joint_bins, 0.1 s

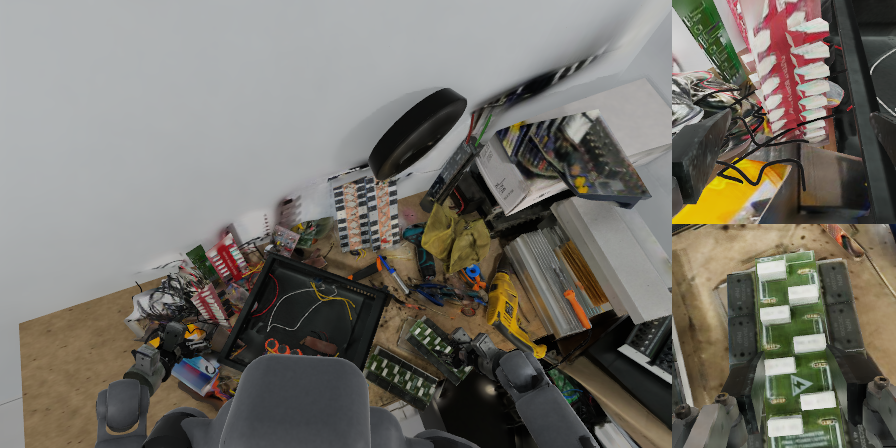R joints -112 19 48 109 35 -18 -31, 330 -331 51, 36 44 -82, 77 -64 0, 43. L joints 114 -73 -71 -137 -20 32 36, 301 333 188, 78 -21 -59, -27 -96 -2, 88. Camera 0 -32 1351, 48 2 -88, 8 -100 2

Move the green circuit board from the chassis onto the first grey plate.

129 128 127 128 128 128 128 5 128 128 128 128 128 128 128 255
